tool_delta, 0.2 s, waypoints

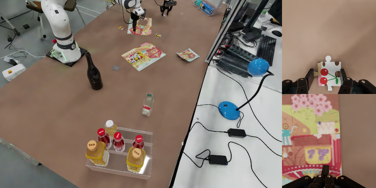R -11 844 1314, 0 100 0, -11 1 -99, 0. L 318 864 1663, 1 100 1, -93 1 -36, 56. Camera 873, 5 82 56, 100 -6 0

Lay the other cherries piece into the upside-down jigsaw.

R501499508500500500501 L501506476499500500490
